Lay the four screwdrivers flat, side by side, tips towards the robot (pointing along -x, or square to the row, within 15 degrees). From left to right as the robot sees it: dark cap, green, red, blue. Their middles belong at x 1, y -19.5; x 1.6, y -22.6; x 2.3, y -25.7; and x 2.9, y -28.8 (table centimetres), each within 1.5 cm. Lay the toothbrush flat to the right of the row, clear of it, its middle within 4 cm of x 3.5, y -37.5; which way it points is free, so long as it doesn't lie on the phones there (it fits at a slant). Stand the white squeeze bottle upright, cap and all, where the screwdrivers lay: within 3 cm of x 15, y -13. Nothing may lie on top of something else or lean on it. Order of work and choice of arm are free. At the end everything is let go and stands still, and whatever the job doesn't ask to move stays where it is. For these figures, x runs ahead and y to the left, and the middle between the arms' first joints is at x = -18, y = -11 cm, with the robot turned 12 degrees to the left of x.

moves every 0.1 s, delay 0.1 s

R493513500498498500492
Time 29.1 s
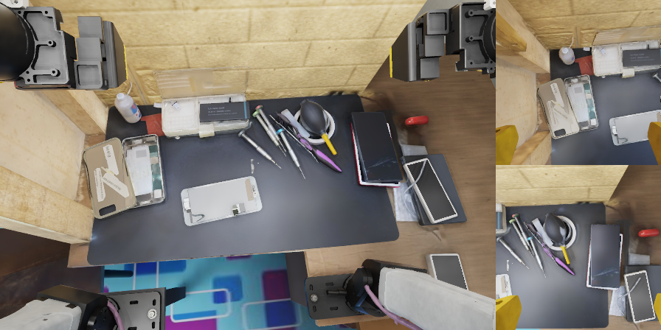C569 R560569307497590544600500508095 L447563300496587548600501507095

R486527499496496499492
R487526498496496499495
R485526498497496499487
R485524500499496498488
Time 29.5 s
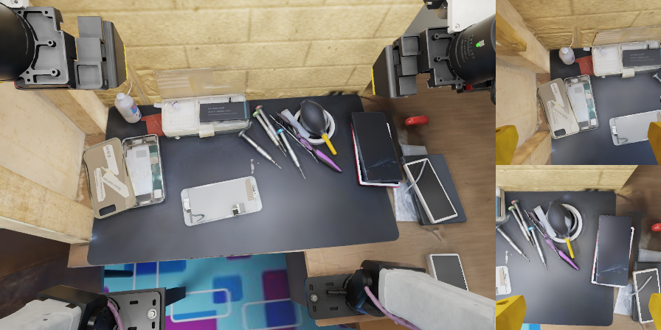C569 R556578307495592538599500513082 L447563300496587548600501507095

R481532499498495498493
R485525500498496498500
R486525501499497499487
R485526502499497499488
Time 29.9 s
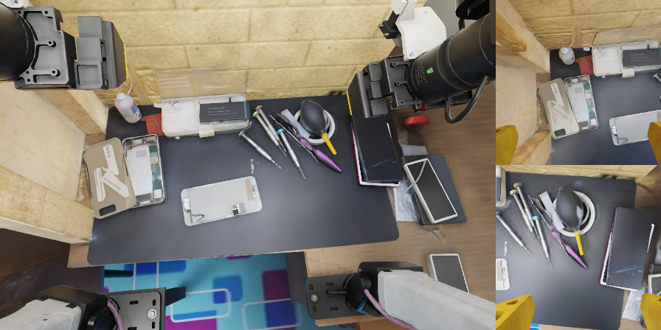C569 R550588306494594533598500519070 L447563300496587548600501507095

R481534500497495498493
R485525500498496499500
R486526502498497498487
R485530503497497498488
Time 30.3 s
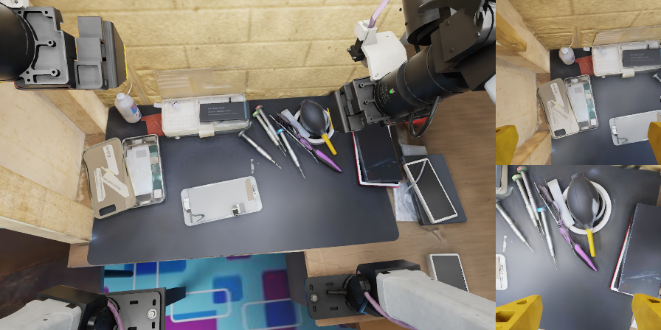C569 R545597305493595529597500524058 L447563300496587548600501507095

R481539501495495498493
R485532500495496499500
R486531501496497499488
R484531502497496499488
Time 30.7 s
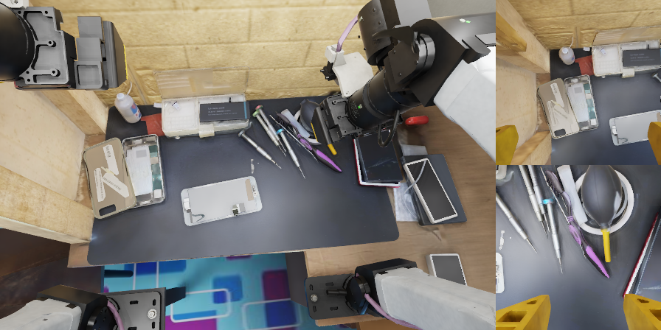C569 R540608305493597523595500530047 L447563300496587548600501507095

R480539500495495498493
R485532500495496498500
R486531501496497498487
R488528501497497499487
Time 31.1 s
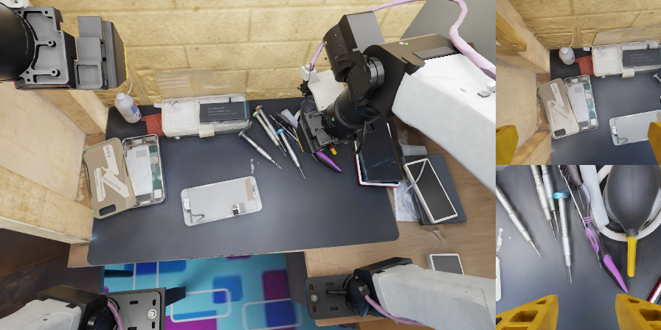C569 R535619305493598518594501535035 L447563300496587548600501507095

R487531499496496498493
R489529498496497498500
R491522498497498499500
R495517499
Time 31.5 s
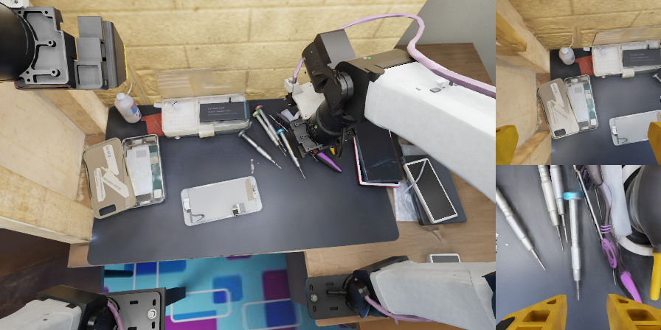C569 R531627305493599514592501539028 L447563300496587548600501507095

R497515498
R498515497
R498515495
R498514496497499499500
